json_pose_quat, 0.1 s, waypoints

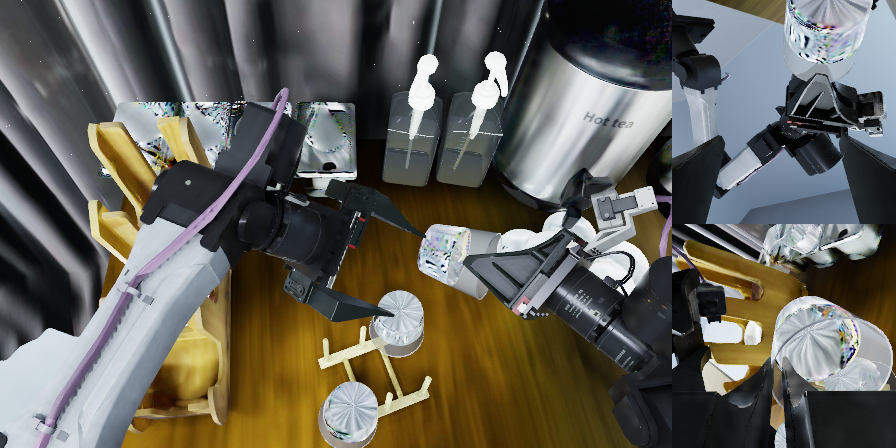R 302 -152 279, 83 54 -16, 24 -59 -77, 6. L 285 -49 306, -6 -78 -62, 75 -44 49, 87. Camera 50 36 812, 51 -5 -86, -9 -100 0
{"right": {"position": [0.302, -0.152, 0.279], "rotation": [0.439, -0.751, 0.121, -0.479], "gripper": 0.006}, "left": {"position": [0.285, -0.049, 0.306], "rotation": [0.385, 0.824, 0.363, -0.204], "gripper": 0.087}}

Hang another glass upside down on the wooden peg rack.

{"right": {"position": [0.274, -0.151, 0.294], "rotation": [0.501, -0.709, 0.129, -0.480], "gripper": 0.000}, "left": {"position": [0.285, -0.050, 0.306], "rotation": [0.385, 0.823, 0.365, -0.201]}}
